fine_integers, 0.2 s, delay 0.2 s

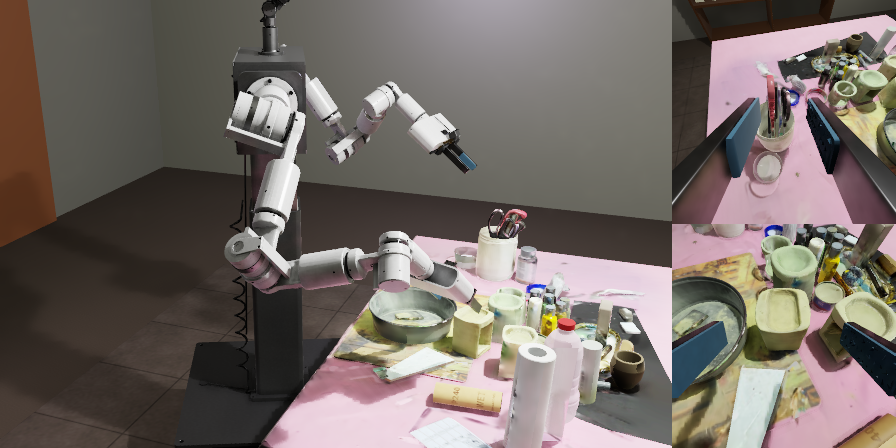R 410 -505 159, 54 52 -66, 69 -72 0, 94. L 544 18 319, 63 -51 -59, -63 -78 0, 36. Base. Camera 41 -2029 905, 6 94 -34, 100 -6 0
40998,-50533,15891,-24249,-9803,-10906,9386,54450,1770,31941,24135,-8586,12283,3624,0,0,0

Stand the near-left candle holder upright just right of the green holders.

done
